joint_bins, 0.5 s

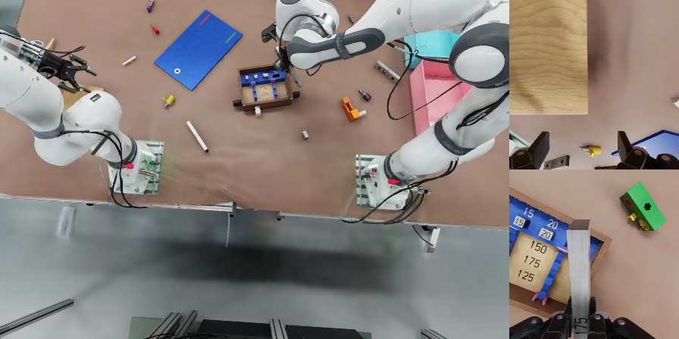R joints 22 15 31 -119 -20 128 28, 366 -97 149, 5 -11 -99, 61 -78 12, 14. L joints 52 12 -3 -136 -25 110 -19, 292 708 89, -8 -67 -74, 99 -11 0, 73. Camera -246 9 1035, 22 1 -98, 6 -100 0

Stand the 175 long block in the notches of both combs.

132 134 132 136 122 119 104 0 138 146 139 157 140 110 136 222
